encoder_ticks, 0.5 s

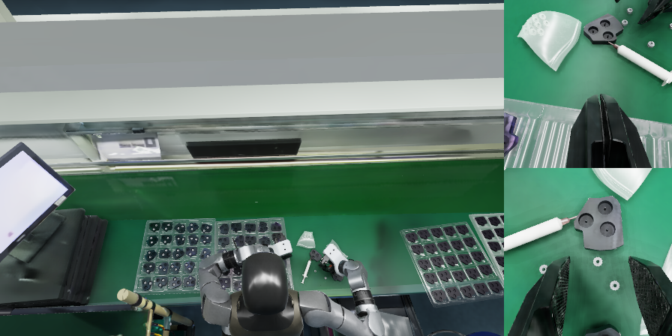R joints 22 -59 -18 -18 28 32 49, 195 -252 25, 45 43 -78, 67 -74 -3, 42. L joints -55 23 -56 -16 -48 55 -5, 217 -120 47, 13 -77 -63, -98 -18 1, 0. Camera -128 38 1177, 56 -1 -83, -3 -100 -1
2298,1372,1845,1838,2370,2410,2604,42,1419,2307,1408,1868,1499,2679,1995,0

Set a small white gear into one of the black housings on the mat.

2311,1398,1839,1834,2366,2391,2587,15,1419,2307,1408,1868,1499,2679,1995,0
